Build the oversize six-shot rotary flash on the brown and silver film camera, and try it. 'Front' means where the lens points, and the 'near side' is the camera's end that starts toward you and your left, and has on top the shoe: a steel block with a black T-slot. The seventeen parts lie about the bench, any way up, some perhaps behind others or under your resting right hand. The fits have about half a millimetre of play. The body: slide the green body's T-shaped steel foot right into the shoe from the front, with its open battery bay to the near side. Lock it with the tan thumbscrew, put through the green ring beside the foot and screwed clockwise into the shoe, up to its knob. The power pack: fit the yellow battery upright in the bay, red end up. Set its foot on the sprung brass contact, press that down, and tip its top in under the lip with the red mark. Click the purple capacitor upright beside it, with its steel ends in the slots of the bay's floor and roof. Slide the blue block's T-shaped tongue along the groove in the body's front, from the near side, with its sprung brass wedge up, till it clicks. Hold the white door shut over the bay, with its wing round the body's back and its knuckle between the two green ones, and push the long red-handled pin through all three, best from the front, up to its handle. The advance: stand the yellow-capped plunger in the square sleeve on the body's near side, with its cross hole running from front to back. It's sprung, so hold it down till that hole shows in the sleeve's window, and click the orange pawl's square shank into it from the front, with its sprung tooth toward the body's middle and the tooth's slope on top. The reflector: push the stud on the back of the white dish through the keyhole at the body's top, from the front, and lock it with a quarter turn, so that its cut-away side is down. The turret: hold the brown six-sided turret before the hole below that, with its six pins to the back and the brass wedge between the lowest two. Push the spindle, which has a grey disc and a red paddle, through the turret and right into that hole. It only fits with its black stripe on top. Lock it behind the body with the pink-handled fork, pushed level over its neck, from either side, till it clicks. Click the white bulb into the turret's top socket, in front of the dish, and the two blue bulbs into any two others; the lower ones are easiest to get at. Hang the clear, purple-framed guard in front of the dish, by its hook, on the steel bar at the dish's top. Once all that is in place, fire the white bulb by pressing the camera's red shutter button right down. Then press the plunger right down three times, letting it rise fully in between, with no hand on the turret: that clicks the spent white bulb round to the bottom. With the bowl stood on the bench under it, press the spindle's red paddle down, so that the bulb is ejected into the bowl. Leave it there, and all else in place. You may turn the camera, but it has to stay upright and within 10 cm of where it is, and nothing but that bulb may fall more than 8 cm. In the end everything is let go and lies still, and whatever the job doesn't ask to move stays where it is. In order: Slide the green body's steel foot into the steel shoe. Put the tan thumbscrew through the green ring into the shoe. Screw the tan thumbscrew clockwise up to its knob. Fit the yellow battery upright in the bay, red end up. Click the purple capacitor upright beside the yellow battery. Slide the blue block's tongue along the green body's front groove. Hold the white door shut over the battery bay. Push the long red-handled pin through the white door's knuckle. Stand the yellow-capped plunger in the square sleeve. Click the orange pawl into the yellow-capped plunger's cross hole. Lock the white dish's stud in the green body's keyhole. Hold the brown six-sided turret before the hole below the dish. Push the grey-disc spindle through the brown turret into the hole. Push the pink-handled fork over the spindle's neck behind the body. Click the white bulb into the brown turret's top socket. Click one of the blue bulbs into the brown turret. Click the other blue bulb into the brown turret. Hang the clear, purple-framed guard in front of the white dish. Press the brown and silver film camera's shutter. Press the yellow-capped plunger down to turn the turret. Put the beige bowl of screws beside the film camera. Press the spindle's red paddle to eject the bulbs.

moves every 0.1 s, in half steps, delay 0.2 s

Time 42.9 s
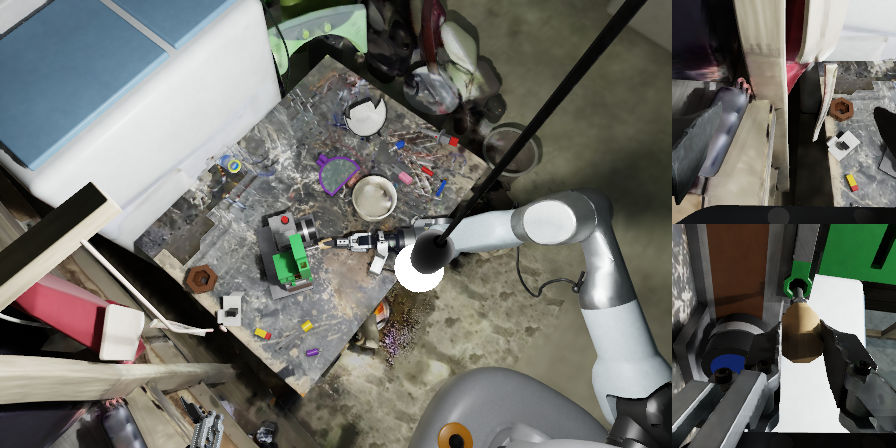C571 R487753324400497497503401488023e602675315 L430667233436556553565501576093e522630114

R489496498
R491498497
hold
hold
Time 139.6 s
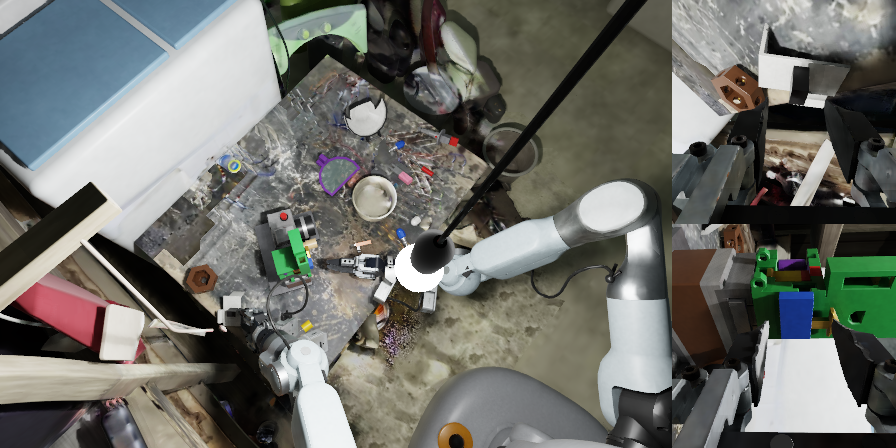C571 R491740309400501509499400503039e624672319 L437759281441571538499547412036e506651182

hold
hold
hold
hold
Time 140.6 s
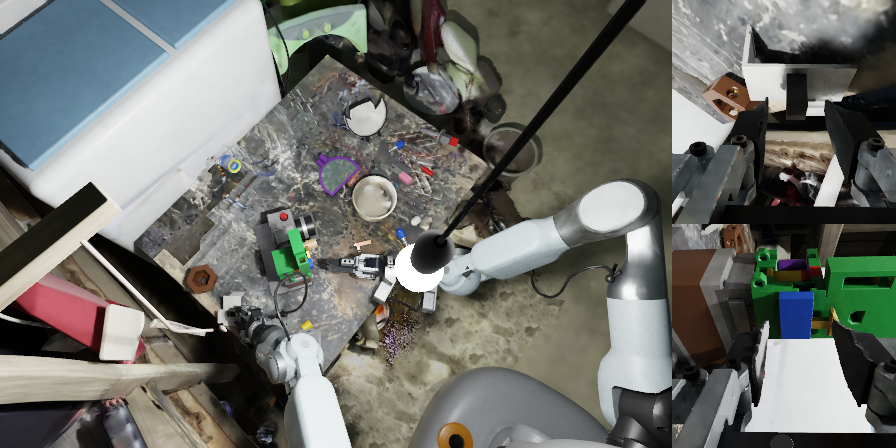C571 R491740309400501509499400503039e624672319 L431767284440571538496545411036e501661184

L490504505
L494504503e487518488
Le488514486
L500502500501500499465
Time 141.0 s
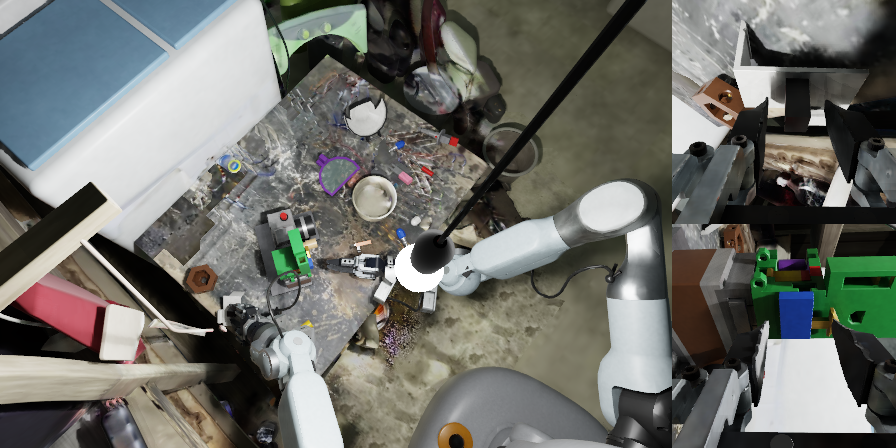C571 R491740309400501509499400503039e624672319 L429768285440570538496545411036e499666184

L500500500503500500465
L501500499500500500473
L503502500500500500487
L503502500500500500487
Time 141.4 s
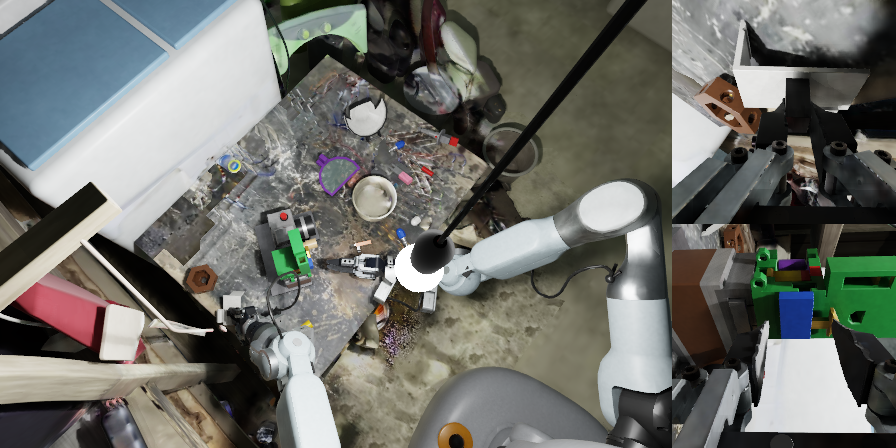C571 R491740309400501509499400503039e624672319 L428768285440570539496546411014e498667182

L503502500500500500487
L503490500
L503478500
L500456500
L499442501e495482476
L499460501e492494479
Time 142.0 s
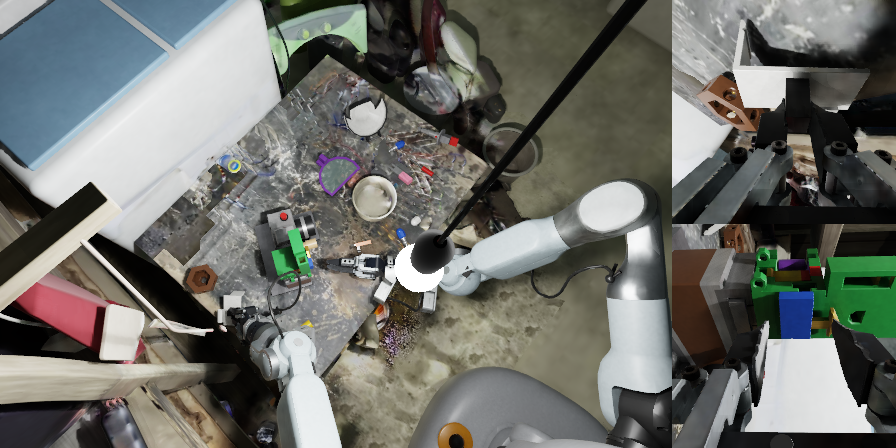C571 R491740309400501509499400503039e624672319 L429765285441570539496546411014e498666181

L503488503
L504502498
hold
hold
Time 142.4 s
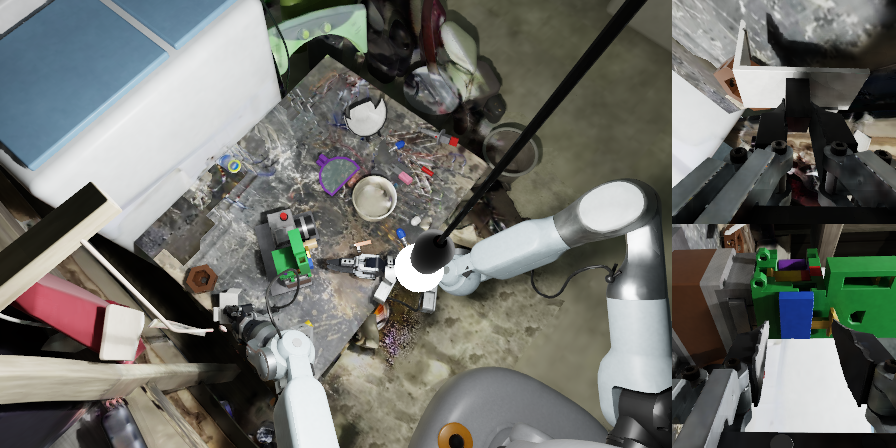C571 R491740309400501509499400503039e624672319 L429759285440570539496546411014e497664179

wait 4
R518500516490504502496 L517476497507494493490
R535498530480510503500 L535452492514488485490
R541500535479512505500 L539440493515486484490
R543500533475512506500 L545444493515484481490
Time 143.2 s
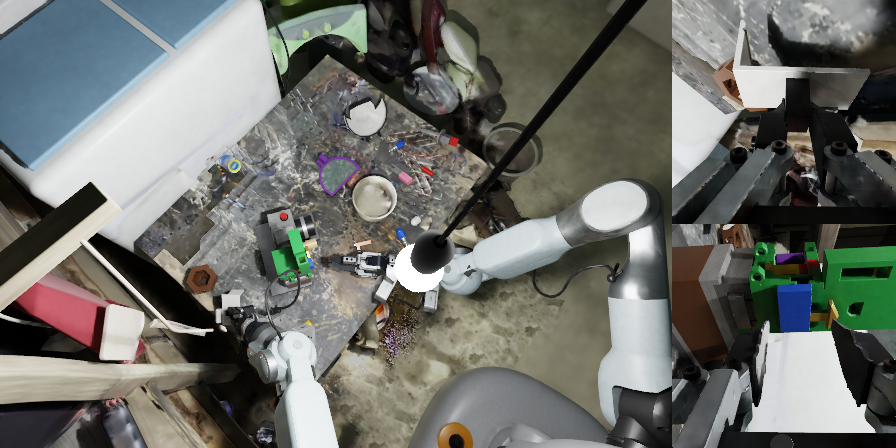C571 R495740313401501514501401511037e630673319 L433754284443572540505551414014e497662175

R549504541472514507500 L549446491516482480490e490486455
R538504530480510506500 L534460496512488487490e490496464
R538504530480510506500 L535464497515488484490
R546506538472512507500 L545460493518482478490
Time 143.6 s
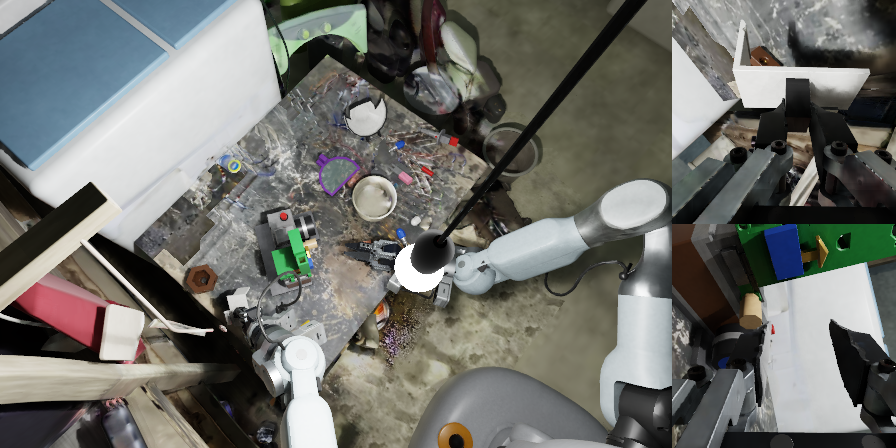C571 R503740320402499522506403525036e639677319 L439744282446574541519558420014e496658168

R538508530479510505500 L531464496514488485490
R536506529480510506500 L533468500512488487490
R545508537473512508500 L538470495516482480490
R536508531480510503500 L528470499514488485490
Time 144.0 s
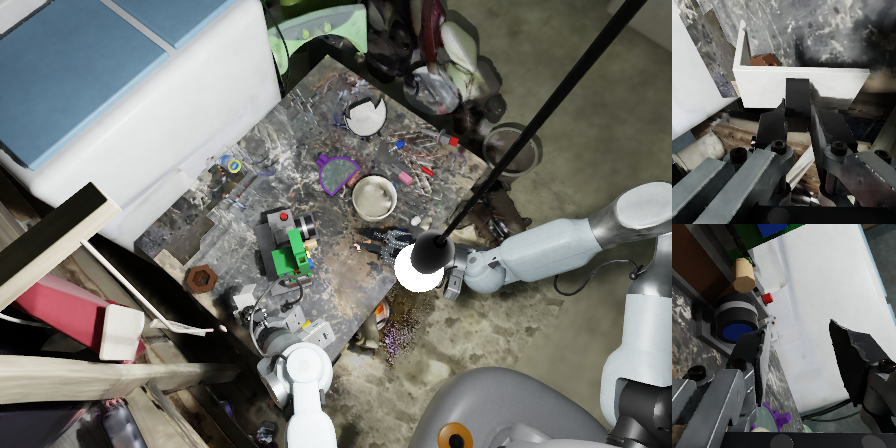C571 R510741326404499529513409540036e648680318 L446738281451576543535562429014e495657162

R536506531480510503500 L525472499514488485490e505482483
R545506537473512508500 L535474497518482481490e506480481
R538510530480510506500e538512489 L523474496512486490490
R536510529480510506500 L524482498512488487490
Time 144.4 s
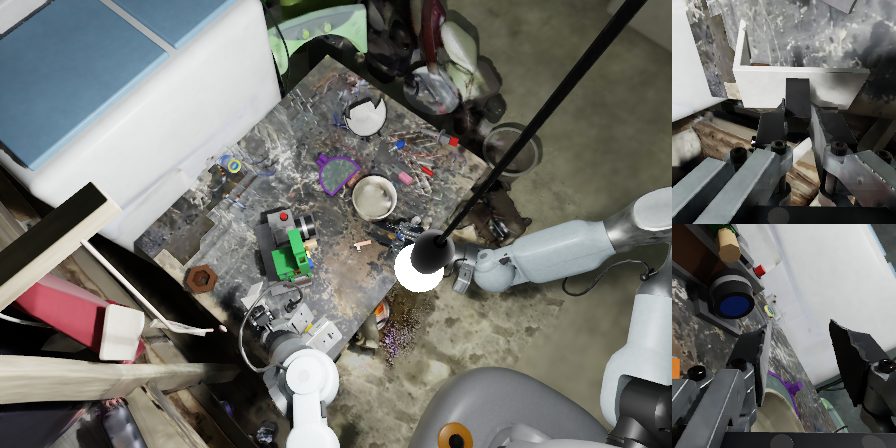C571 R520743334407501537521418554036e657684316 L453732281456577546551564442014e494656157

R544510538475512506500 L533480500516484480490
R536512531482510505500 L523484499512488484490e508480488
R536508531480510506500 L523488502514488485490e517466494
R544514538473512508500 L523486499515482484490
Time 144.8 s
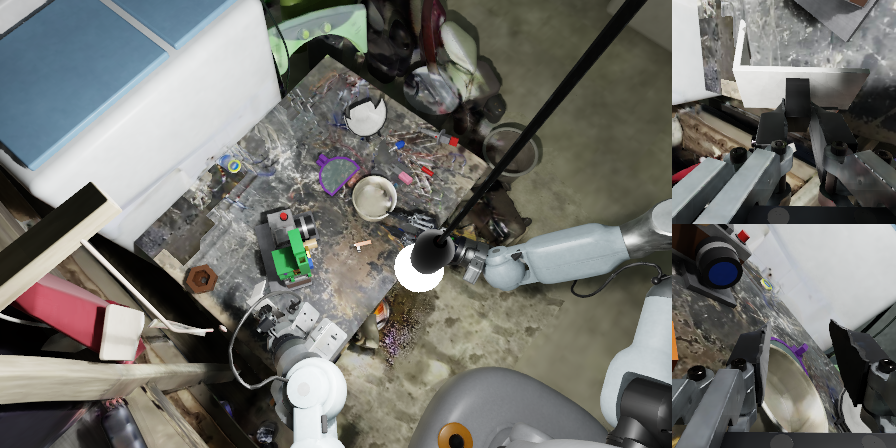C571 R527746341410504544528427563036e667689312 L458728280460577550563562454014e495654154

R538510533480512506500 L517492497509486487490
R536510531480510506500 L517494499512488487490
R545514540476512508500 L520494499516482482490e512478490
R538510536482512508500 L516496498511486486490e517474494
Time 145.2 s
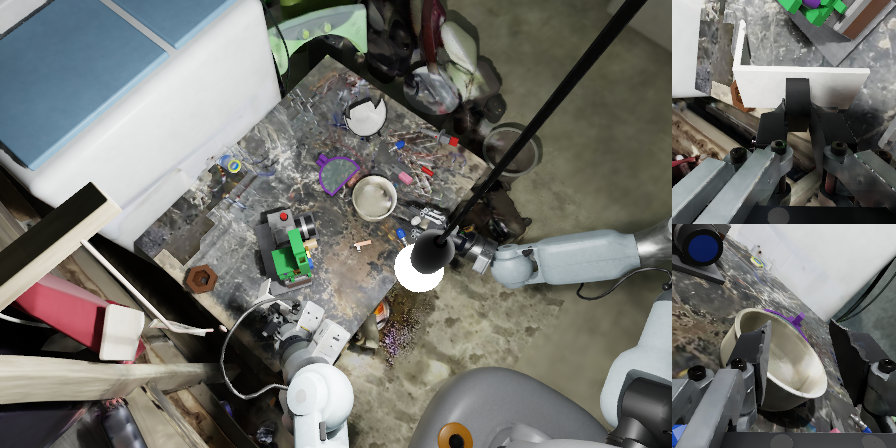C571 R535749347413508549535439571036e677695307 L462725281463576554574559467014e497650152

R537510537480512506500 L516498501512488487490
R544514541475512506500 L519502504516482482490
R539512540482512505500 L517506499511486486490e507490496
R539516540483512506500 L519506504511488486490e511482500
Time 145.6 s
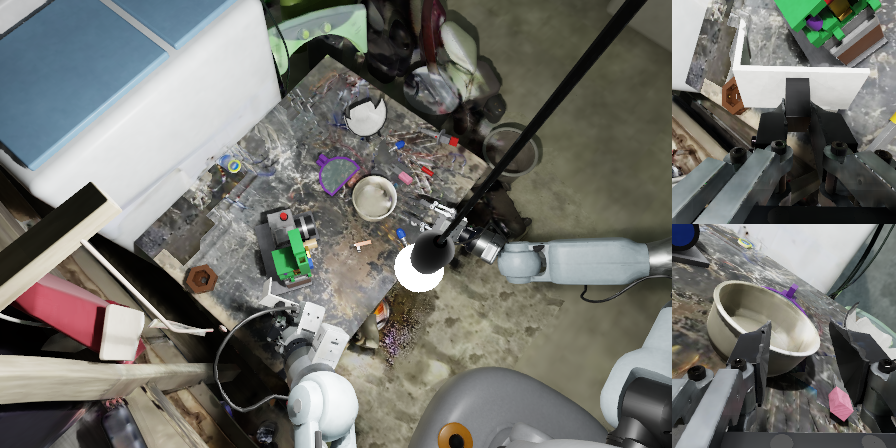C571 R543753354417514555544454577036e685703300 L465724281465574557584552484014e498648150

R547524541476514508500 L514504505516484482490
R544520538482512505500 L511510502511488486490
R541520538482510505500 L513516504512488484490e506490503
R547526544475514506500 L516514509518482481490e510484504
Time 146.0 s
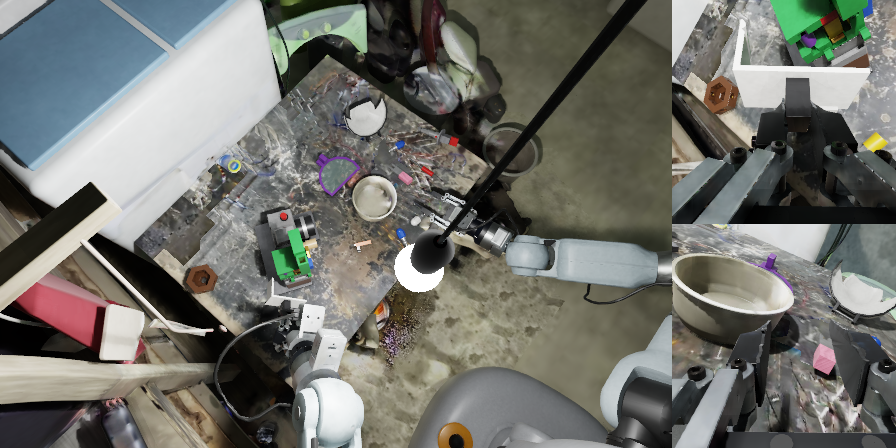C571 R551756361422518559552467579036e691708294 L469725282468573561590544496014e498647148

R542524540480512503500 L507514501509486487490
R542522537482510505500 L510520504511488486490
R548528542476514505500 L510522510515482481490e499502504
R545526540482512502500 L511524505512486484490e506492508
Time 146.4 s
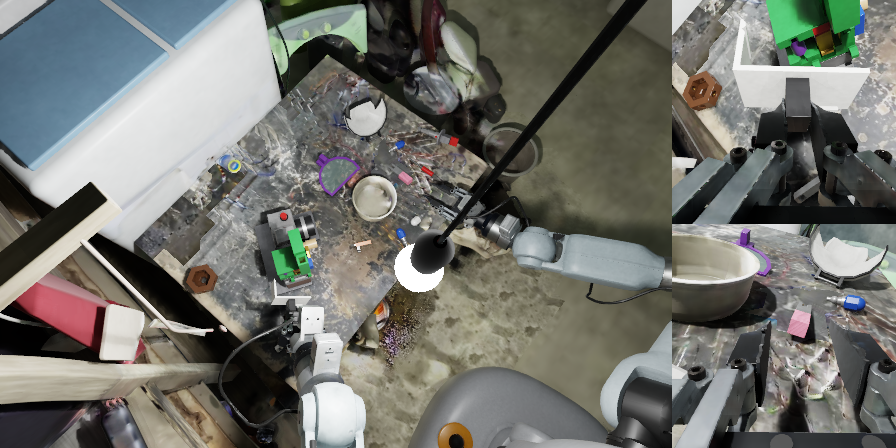C571 R559761367425524561559482579036e694711289 L471727284469569565594533510014e499647148

R541524538482510505500 L507524507511488488490
R547532541478514506500 L503530508512484484490
R545530540480514503500 L506536508511486483490
R522510523493506502500 L506534514514486483490
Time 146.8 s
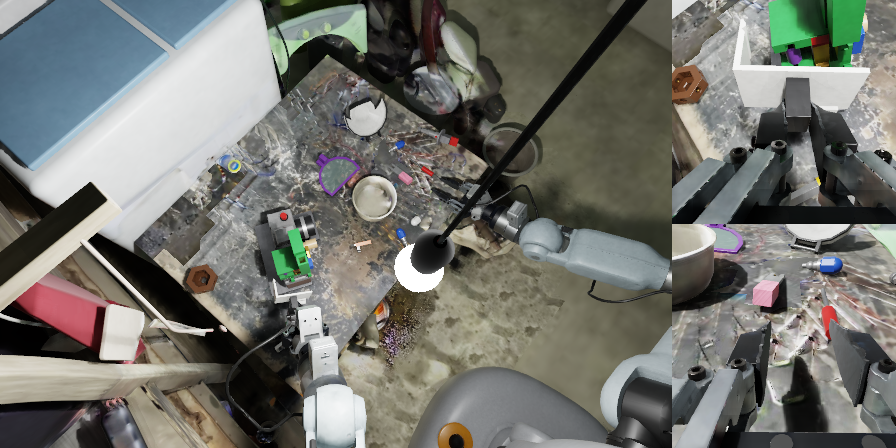C571 R568768375430532563566497575036e696713286 L472732286470566569595520523014e498649149

R506498511 L503534517516484482490
R502498504 L505538513512486484490
R502498504 L503526514507492490490
R502498504 L501512517504496493490
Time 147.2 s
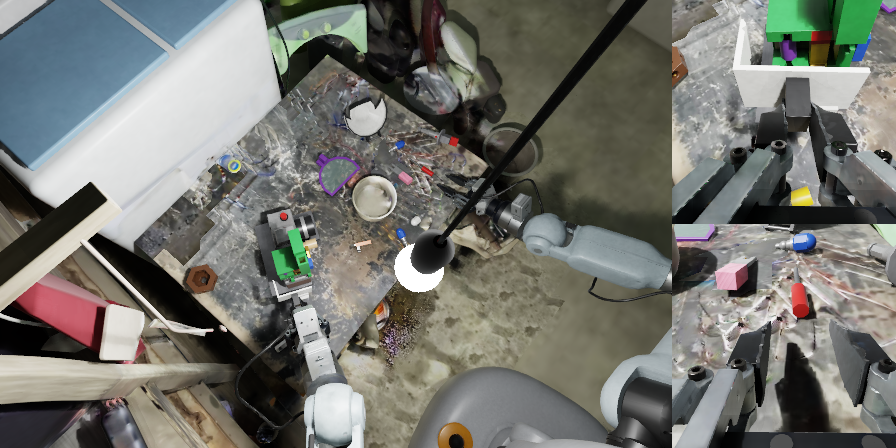C571 R570769377431534564568500573036e696714285 L473739289470562572594505535014e494655151

R502498504 L498506520504496496490
L498506517
L499510516503498497490
L498508514501496496490
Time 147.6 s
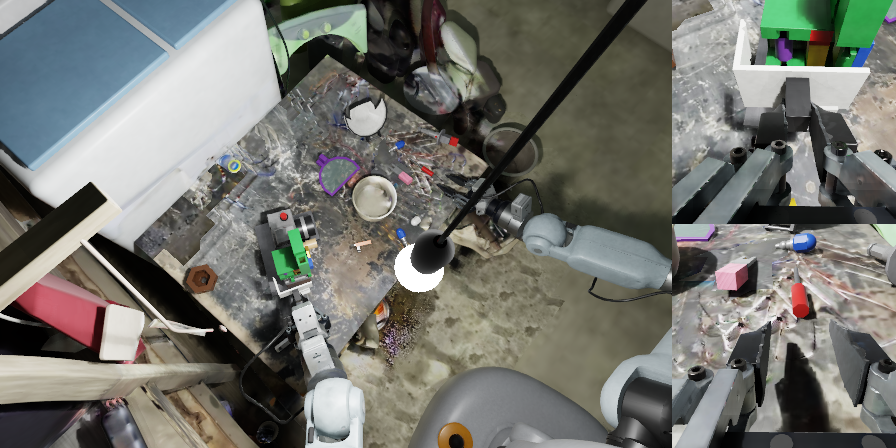C571 R570769377431534564568500573036e696714285 L473740292470561573593502536014e493658153

L498508514501496496490
L499504510
L497504503
hold
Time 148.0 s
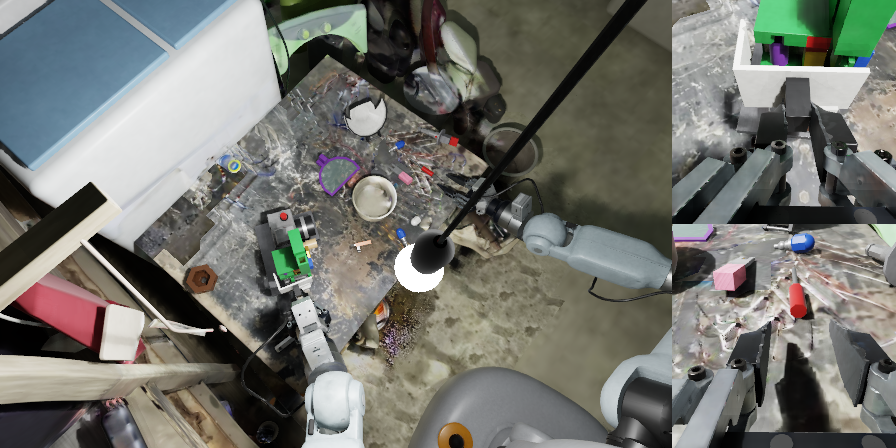C571 R570769377431534564568500573036e696714285 L473741294470561573593499538014e493659155

hold
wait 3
R488506510
R477510522500498500500
R474516528
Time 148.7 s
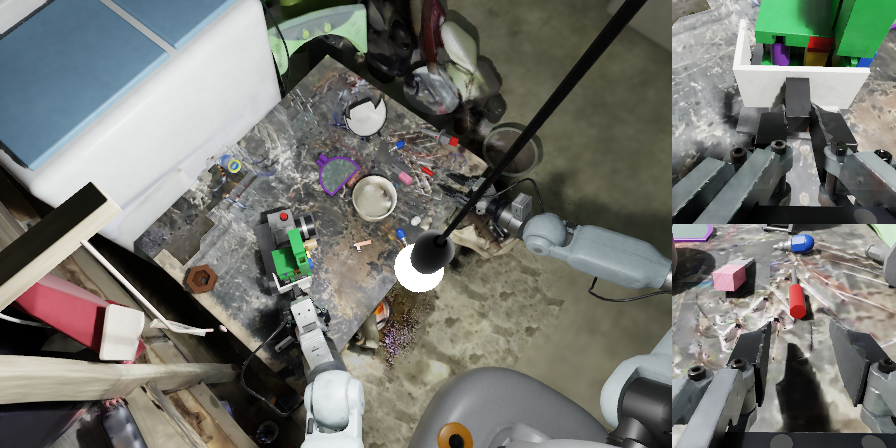C571 R569769379431533564568500574036e694713288 L473741294470561573592499538014e493659155

R475518529499498499500
R474520528
R475516529500498500500
R484514520
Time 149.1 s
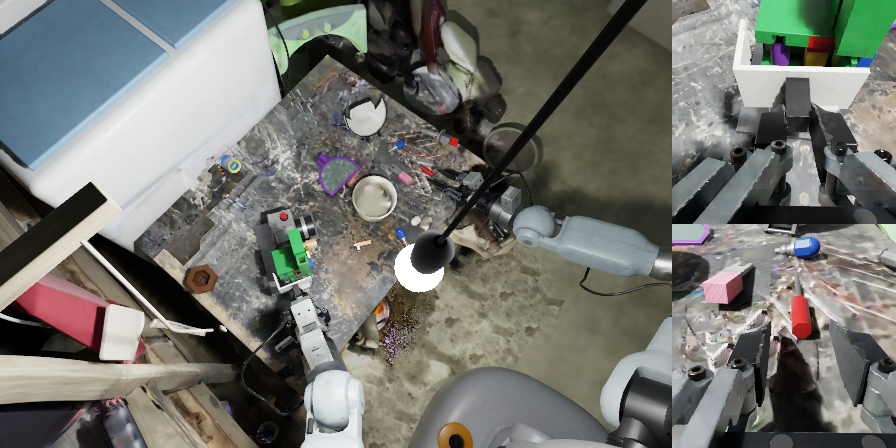C571 R563771384430533563567501575036e689710295 L473741295470561573592499538014e493659155

R493512513
R497510503
R500506500
R501504501499500499464
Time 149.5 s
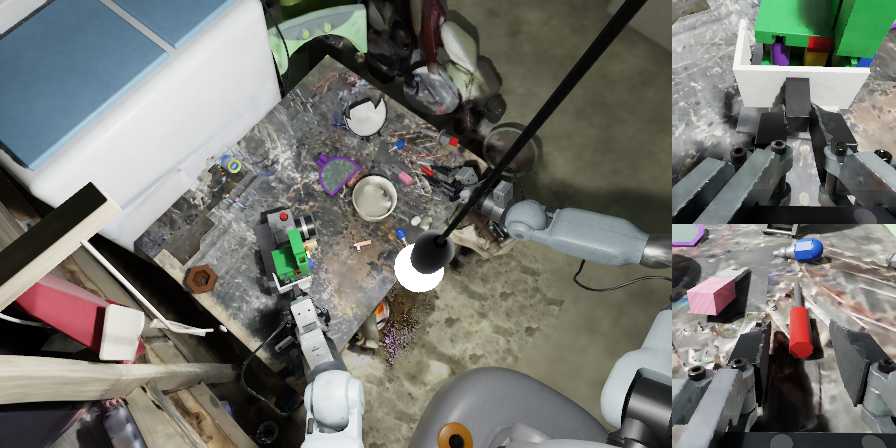C571 R561773387429533562566501575036e685707300 L473741295470561573592499538014e493659155

R501502501500500500464
R501502501500500500474
R501504499499500499489
R501504499499500499489
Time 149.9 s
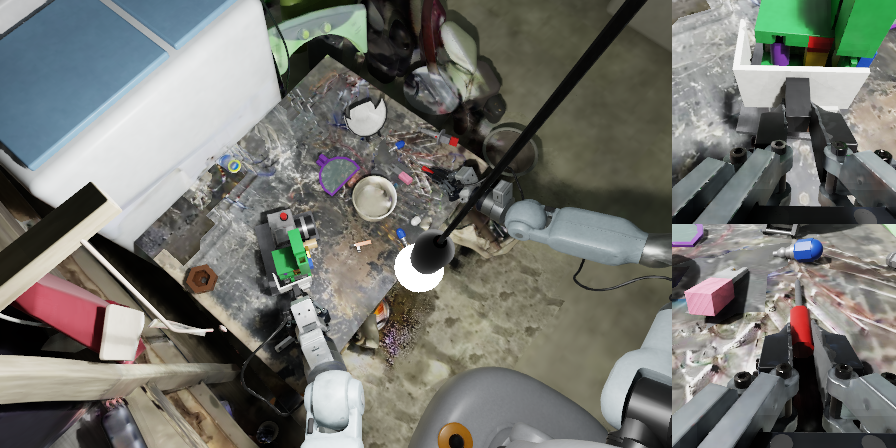C571 R561773387429533562566501575012e685706300 L473741295470561573592499538014e493659155

R500504497500500500489
R501494496
R503482497
R500460497
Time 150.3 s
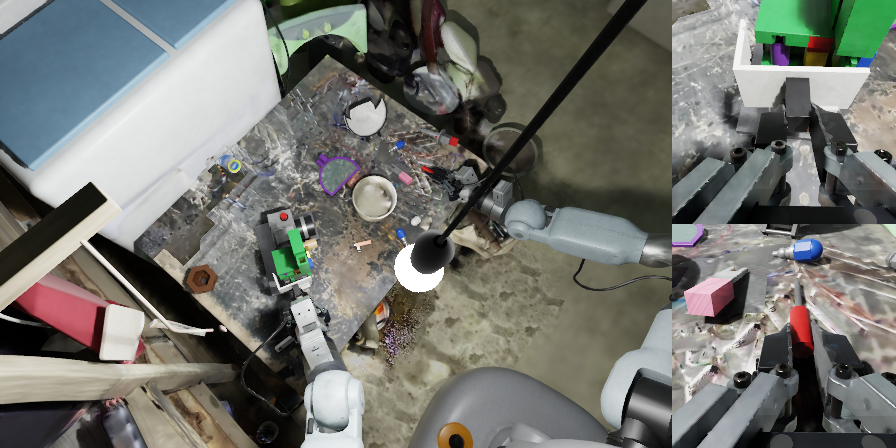C571 R561772387429533562566500575013e685707299 L473741295470561573592499538014e493659155

R498450496
R497464494
R497488494
R501508493
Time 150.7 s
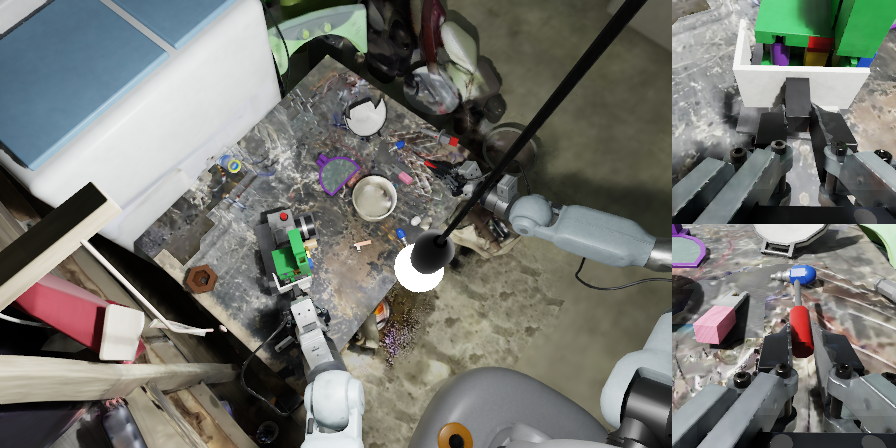C571 R561763388429532563566500575013e688709297 L473741295470561573592499538014e493659155

R501508496
R501508496
R500508494
R500508494
R501506496
R501504496
R501504496
